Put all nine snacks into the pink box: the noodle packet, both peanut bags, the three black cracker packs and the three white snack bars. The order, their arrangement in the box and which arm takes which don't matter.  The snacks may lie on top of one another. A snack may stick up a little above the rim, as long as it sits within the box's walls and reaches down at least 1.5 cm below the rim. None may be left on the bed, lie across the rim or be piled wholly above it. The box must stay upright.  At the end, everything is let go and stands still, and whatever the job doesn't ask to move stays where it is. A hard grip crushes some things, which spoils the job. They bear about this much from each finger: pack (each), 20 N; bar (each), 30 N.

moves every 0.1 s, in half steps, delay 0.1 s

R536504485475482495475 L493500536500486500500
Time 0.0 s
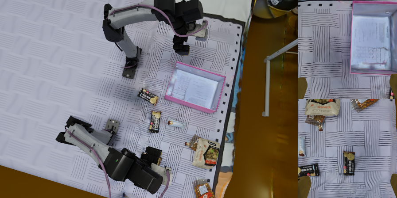C578 R507699220546588485473498404094 L545697355550586487476500403094

R571508468449466487475 L487502570500472502500
R607538476428442487486 L480500610500456500500
R628552486416426487500 L473498625500450500500
R638564498412418488500 L469498628500448498500
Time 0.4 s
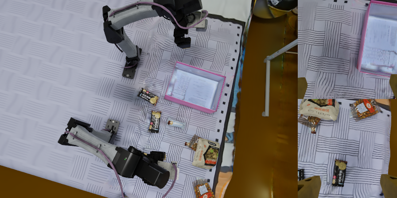C578 R516706219549584478491480402070 L545697367552586496493500400094

R643564502410416486500 L470498624500448500500
R645566503412414486500 L473500597500460500500
R646572509412414488500 L480502577500468500500
R639578514419416489500 L492500542500482500500
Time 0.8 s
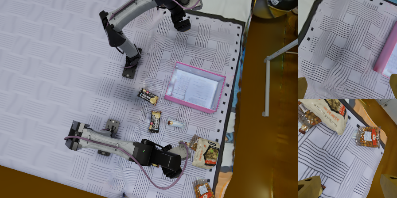C578 R537727223561575474537443427070 L540696389551585512523500403094

R632578520423418490500 L498502521498492502500
R613566517435428492500 L501500508
R596560514446438492500 L501498506
R563552512463456497500 L499494504
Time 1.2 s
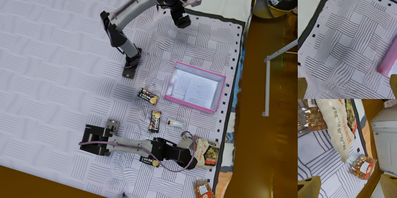C578 R550743225567570475559429461070 L540697391549586513526500404094

R537552513478472504500 L498492502
R521530512488484502500 L498494500
R514514510496490501500
R509502506498494498500 L498504498
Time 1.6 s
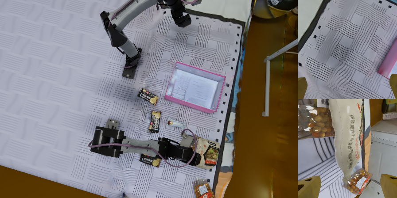C578 R556751226569568477565427478070 L540696391550585514527500404094

R507502507 L498504498
R505504507
R505504507
R503506506
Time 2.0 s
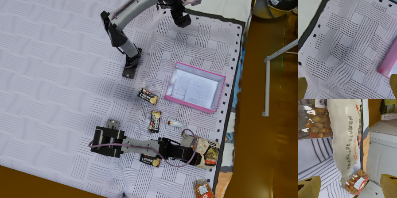C578 R556750226570568477564426479070 L539697391550586514527500404094

R503506506
R501504504
hold
hold
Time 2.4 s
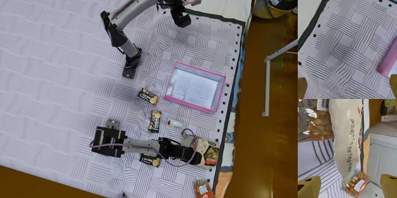C578 R557751227570568478565427479070 L539697391550586514527500404094

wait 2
R525506493499498496500
R550512486499498492500
R561524480499498492500
R567520477498500490500
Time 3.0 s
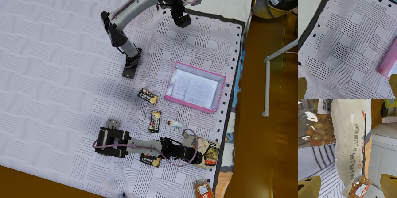C578 R561757227569569479566427480070 L539697391550586513527499404094

R557516479499502494500
R549520477500502498500
R533508480
R519498482
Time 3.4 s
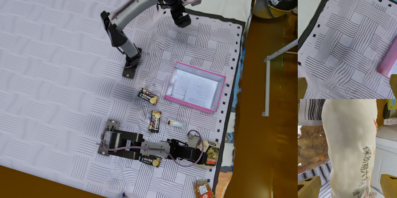C578 R567763226569569480567428480070 L539697391549586513527499404094

R510486486
R510482486499502494500
R512482486499504494500
R510484488
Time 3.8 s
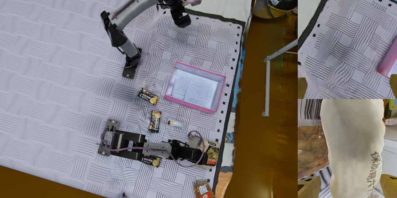C578 R567763225569569480567428480070 L539697391549586513527499404094

R507488493
R503494495
hold
hold
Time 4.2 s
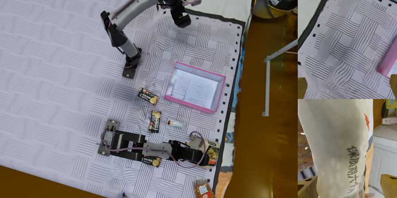C578 R569761224570568479565427480070 L539697391549586513527499404094

R498500498500502500495
R498498498500500500495
R498498498500500500490
R498498498500500500490
R498500500500500500490
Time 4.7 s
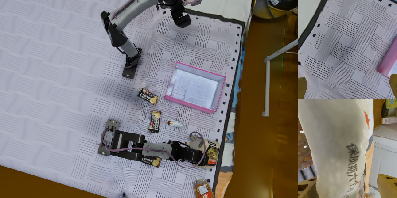C578 R569761224570568479565427480058 L539697391549586513527499404094

R498500502500500500490
R498500502500500500490
R498500502500500500490
R498500500500500500490
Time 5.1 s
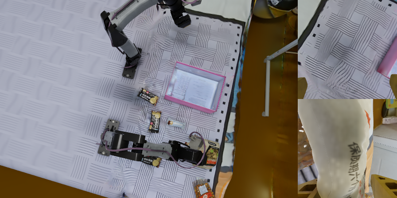C578 R569761224570568479565427480044 L539697391549586513527499404094

R498500500500500500490
R498500502500500500490
R498500502500500500490
R500500500500500500490
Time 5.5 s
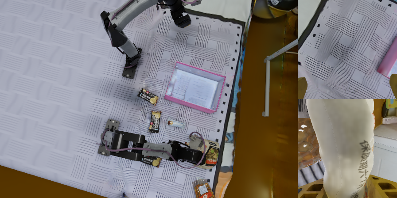C578 R569761224570568479565427480035 L539697391549586513527499404094

R500498502500500500490
R500500502500500500490
R498500502500500500495
R483478497502506510495
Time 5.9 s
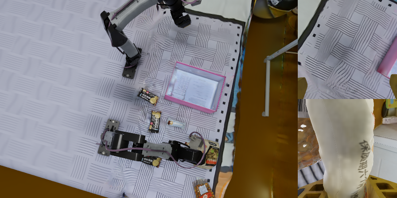C578 R569761224570568479565427480032 L539697391549586513527499404094

R467458496504512520495
R467416531501516516505
R476380566500516508500
R492364607495512497500
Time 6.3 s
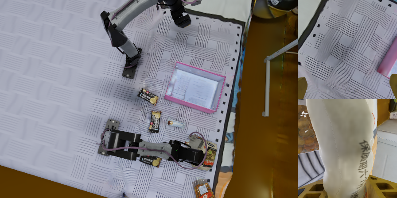C578 R564754226563573474569432476032 L539697391550586513527499404094

R500362630496510491500
R497382635496512491500
R492398632494514491500
R491420636494516491500
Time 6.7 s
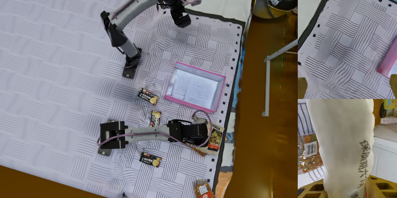C578 R566735252567570475566428478032 L539697391550586513527499404094

R494432642494516489500
R495458645494516489500
R497488647493516493500
R496506649493514495500
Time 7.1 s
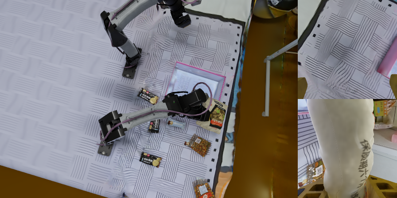C578 R566725277572565475561424479032 L539697391550586513527499404094

R500504653495512493500
R515514654503510481500
R531528653511508471500
R531584602510504478500
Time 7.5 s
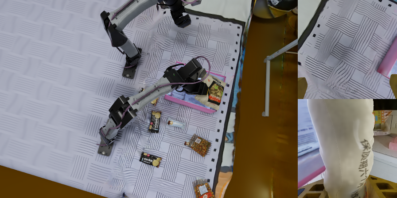C578 R566728307574562476559422479032 L539697391550586513527499404094

R533626557507500484500
R524638510502500491500
R522636486499504494500
R507636482491500508500
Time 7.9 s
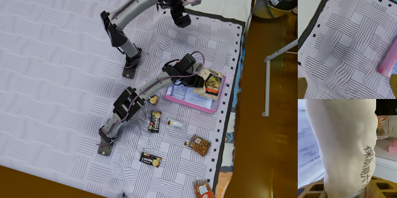C578 R569743316580555478550417474032 L539697391550586513527499404094

R490648478484498521500
R483634483481494528500
R477622488480490532500
R473618489478488535500
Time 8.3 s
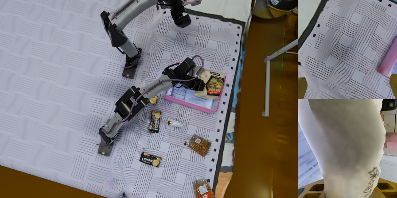C578 R571747315582551475543415470032 L539697391550586513527499404094

R473616487478488535500
R473616487478488535500
R471614487478488537500
R471608489478488537500
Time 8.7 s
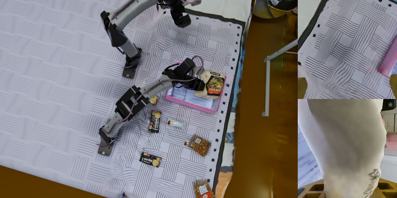C578 R572748315583550475542415470032 L539697391550586513527499404094

R471608489478486537500
R471606489478486537500
R471606489478486537500
R471606489478486537500
R471606489478486537500
R470606489478486537500
R470606489478486537500
R470606489478486537500
R470606489478486537500
R470606489478486537500
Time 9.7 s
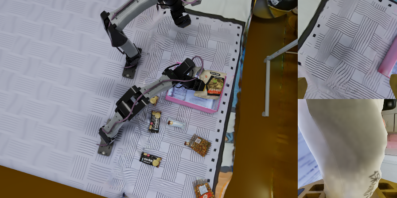C578 R572748315583550475542415469032 L539697391550586513527499404094

R500500500500500500500
hold
R498506498
R498506498
R498506498
R498506498
R498506498
R498506498
R498506498
R477494478495516505500
R457482457491532506500
R454474470495532505500
R461464485498530498500
R482450503505524485500
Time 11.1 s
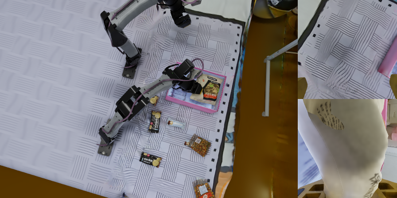C578 R565751310574557465548418469032 L539697391550586513527499404094

R500446508508518478500
R506456501506516478500
R512458498504514479500
R514456499504512479500
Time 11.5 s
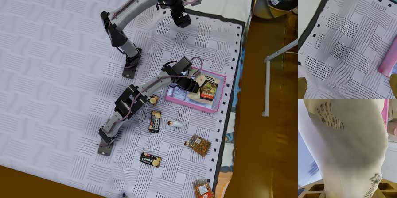C578 R563750311573557464547418467032 L539697391550586513527499404094

R518456501504512479500
R516460501504510479500
R512470500503508483500
R506484499500504490500
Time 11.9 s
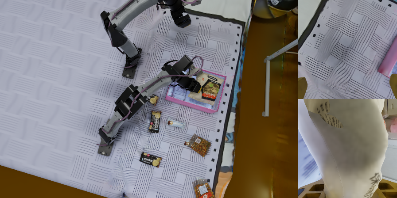C578 R565746311575553461541416464032 L539697391550586513527499404094

R502492502
R501496504
R499498504
hold
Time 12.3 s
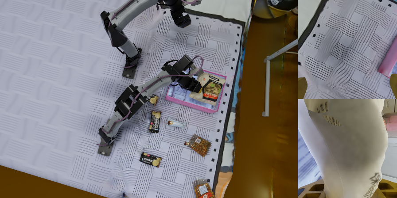C578 R565745311577550460537415463032 L539697391550586513527499404094

hold
hold
hold
R496528499490488520500
R494554499478480537500
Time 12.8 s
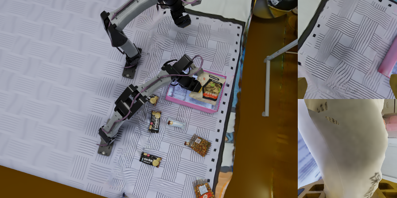C578 R565744311577550460537415463032 L539697391550586513527499404094

R498566500475478539500
R504570501476480537500
R508568499483484530500
R511560494488488523500
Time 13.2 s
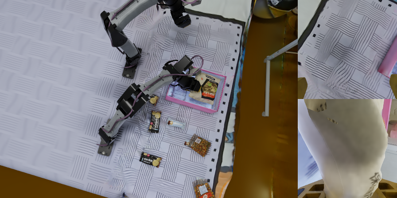C578 R565753313573557461552418477032 L539697391550586513527499404094

R512552490491492518500
R512550488493496516500
R511538492496498511500
R509524494498498509500
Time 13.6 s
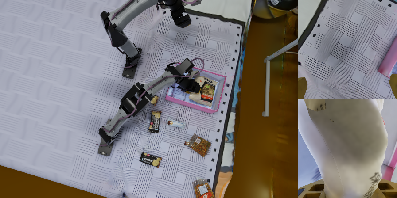C578 R566759311570559460557420482032 L539697391550586513527499404094

R506512497501498506500
R506506499
R506506497
R506506497
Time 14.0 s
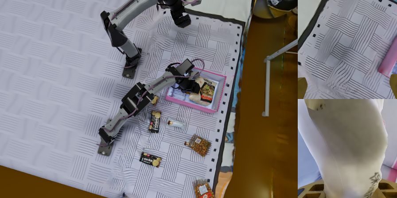C578 R566761311570560460558420482032 L539697391550586513527499404094

R504506497
R504506497
R500506500
R498506500
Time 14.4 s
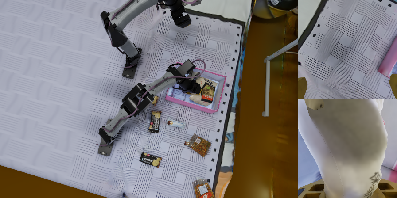C578 R567761310569561461559421482032 L539697391550586513527499404094

R498506500
R498504500
R498504500
R498504498
R496504499
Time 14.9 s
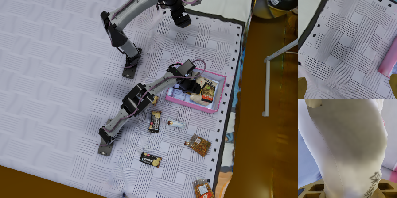C578 R567761311569561461559421482032 L539697391550586513527499404094

R496504499
R498504498
R496504499498500502528
R498504498498500502528
R498504498498500502517
hold
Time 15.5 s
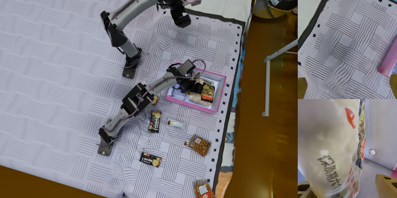C578 R567761310569561461559422482059 L539697391550586513527499404094

hold
hold
R465494500503502516500
R431490499504504534500
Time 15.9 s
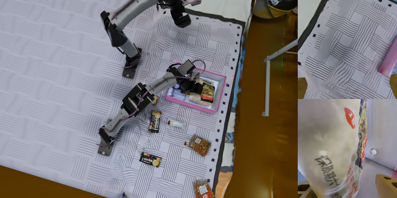C578 R567762310568562460560422482059 L539697391550586513527499404094

R433458500501506528500
R445424502495504517500
R467384506498506490500
R483360505503508473500
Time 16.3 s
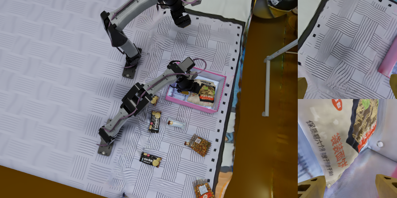C578 R561758311560569458568429481059 L539697391550586513527499404094

R456380460526532477500
R428402420550556486500
R404432382560566495500
R396462361561566501500
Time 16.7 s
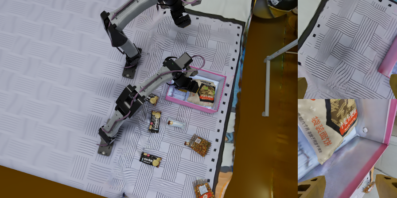C578 R554744307560569459559428464059 L539697391550586513527499404094

R395484353558564505500
R394492361556562508500
R397496373558558505500
R397498377558556505500
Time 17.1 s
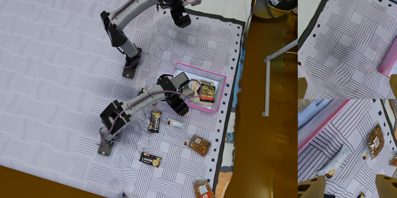C578 R537741279542583462540446426059 L539697391550586513527499404094

R400506378558550505500
R408512381556546504500
R411526383555542502500
R415536386553540502500
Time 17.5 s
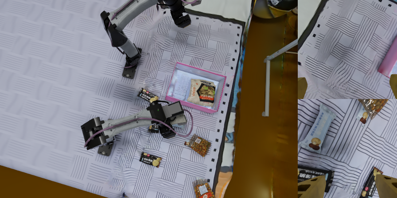C578 R523742258530591472519465408059 L539697391550586513527499404094

R416546390551538503500
R421550393549536501500
R426548408543532500500
R433544423537526501500
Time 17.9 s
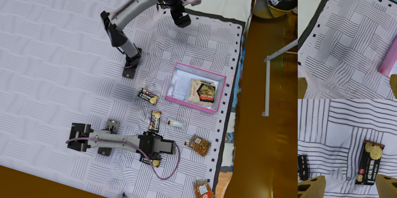C578 R507750231519597487485490402059 L539697391550586513527499404094

R447534443527522501500
R452528452519522503500
R470522479513512502500
R482518499508502500500
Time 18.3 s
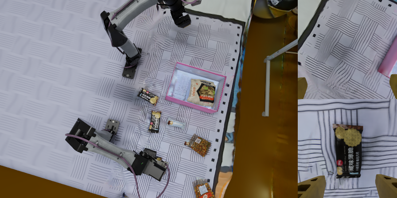C578 R499754219516598493468499405059 L539697391550586513527499404094

R492512514506496499500
R495508515506496499500
R495508515504496499500
R493508516504496499500
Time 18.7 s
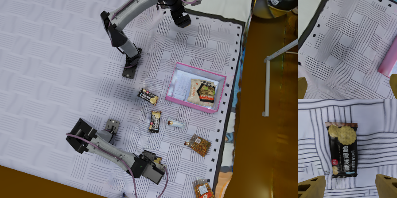C578 R499754219516599494468499405059 L539697391550586513527499404094

R494506513
R498500509
R501494504
R500494502
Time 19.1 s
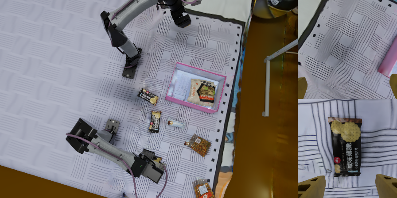C578 R498756221516599496469501405059 L539697391550586513527499404094

hold
hold
hold
hold
